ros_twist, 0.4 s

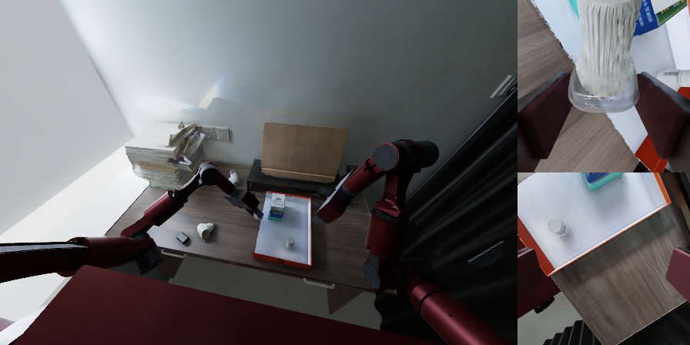R 483 -141 214, 21 19 -96, 84 -53 8, 92. L 529 100 64, 0 -62 -79, -48 -69 54, 45. Base. Head 10 42. Camera 94 11 704, 73 13 -67, 18 -98 0

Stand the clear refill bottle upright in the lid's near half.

right_twist: {linear: {x: 0.000, y: 0.000, z: 0.000}, angular: {x: 0.00, y: 0.00, z: 0.00}}
right_gripper: {position: 0.092}
left_twist: {linear: {x: -0.065, y: -0.056, z: -0.019}, angular: {x: -0.12, y: -0.79, z: -0.85}}
left_gripper: {position: 0.039}
cmd_vel: {linear: {x: 0.000, y: 0.000}, angular: {z: 0.000}}
head: {pan: 0.00, tilt: 0.00}
